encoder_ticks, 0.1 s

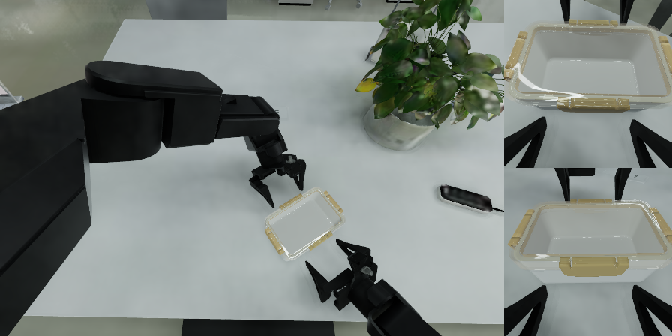R joints 15 47 63 -113 -24 -33 -3, 297 -139 56, 74 47 -48, 53 -85 -1, 88. L joints 63 -1 -106 53 -11 -62 46, 440 -59 63, -64 -39 -66, -53 85 0, 86. Torso joints 40. Base. Camera 221 27 593, 49 0 -87, 1 -100 0
2219,2580,2767,764,1769,1669,2015,88,2765,2034,845,2656,1920,1344,2575,86,40,0,0,2048

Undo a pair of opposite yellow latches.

2202,2580,2766,764,1768,1678,2030,88,2764,2029,854,2667,1929,1339,2553,88,40,0,0,2048
